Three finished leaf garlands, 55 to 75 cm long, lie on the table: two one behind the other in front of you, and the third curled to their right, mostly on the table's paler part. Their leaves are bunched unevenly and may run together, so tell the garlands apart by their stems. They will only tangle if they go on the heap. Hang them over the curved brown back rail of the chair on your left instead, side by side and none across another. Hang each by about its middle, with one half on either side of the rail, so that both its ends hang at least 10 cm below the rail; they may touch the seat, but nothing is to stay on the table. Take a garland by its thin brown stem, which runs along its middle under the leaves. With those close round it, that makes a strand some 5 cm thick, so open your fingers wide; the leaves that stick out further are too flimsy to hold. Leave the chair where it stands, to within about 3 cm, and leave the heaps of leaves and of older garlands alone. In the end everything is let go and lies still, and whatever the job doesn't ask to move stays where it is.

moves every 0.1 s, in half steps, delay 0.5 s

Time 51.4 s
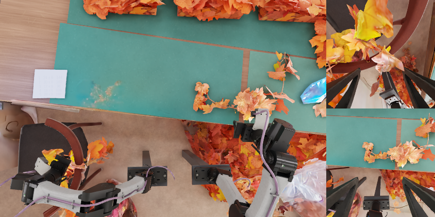C584 R600701246501589546600501497090 L404748193506599514542485590089

L505480497
L502480499
L501482498
L498488499
L498496499
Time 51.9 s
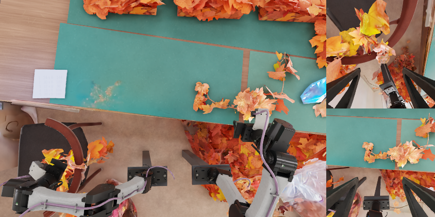C584 R600701246501589546600501497090 L405740191508599514542484589089

hold
hold
hold
R503500503500502500500
R514502515497508503500
